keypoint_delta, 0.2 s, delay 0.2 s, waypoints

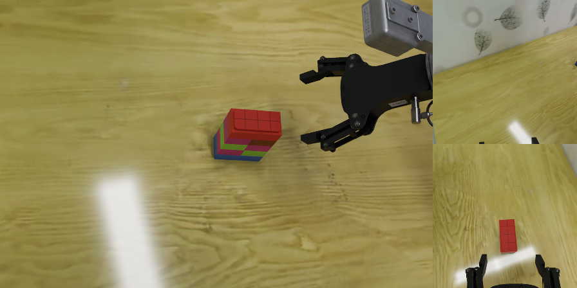R 247 565 291, -64 77 3, 5 0 100, 70. L -233 568 89, 25 60 76, 95 2 -32, 70. Camera 713, 21 90 37, 97 -23 0

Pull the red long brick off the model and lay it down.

R487496505510502490497501490
